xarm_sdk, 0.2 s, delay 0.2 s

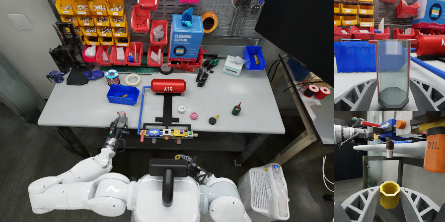R 298 -52 -76, 56 83 1, 83 -56 1, 23. L 493 292 31, 99 -17 0, -17 -99 1, 39. Camera -143 2 1061, 56 2 -83, 5 -100 1
right.set_servo_cartesian([297.7, -51.9, -76.2, 36.0, -89.4, -160.2])
right.set_gripper_position(254)
left.set_servo_cartesian([492.7, 291.7, 30.6, 63.4, -89.5, 107.0])
left.set_gripper_position(438)

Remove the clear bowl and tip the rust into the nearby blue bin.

right.set_servo_cartesian([297.6, -52.0, -76.4, 36.4, -89.3, -160.6])
right.set_gripper_position(3)
left.set_servo_cartesian([491.5, 291.4, 23.0, 16.9, -89.8, 153.1])
left.set_gripper_position(0)
